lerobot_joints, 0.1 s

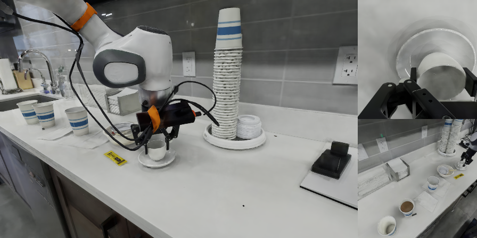R joints -24 14 0 -127 21 142 -96, 523 -187 44, 12 20 -97, -83 55 1, 64. Camera 133 -581 337, 75 57 -34, 59 -80 -5
{"j1.pos": -23.9, "j2.pos": 13.6, "j3.pos": 0.3, "j4.pos": -127.1, "j5.pos": 21.4, "j6.pos": 141.7, "j7.pos": -95.7, "grip.pos": 72}

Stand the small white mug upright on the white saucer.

{"j1.pos": -23.8, "j2.pos": 13.7, "j3.pos": 0.6, "j4.pos": -127.5, "j5.pos": 22.2, "j6.pos": 142.8, "j7.pos": -95.9, "grip.pos": 100}
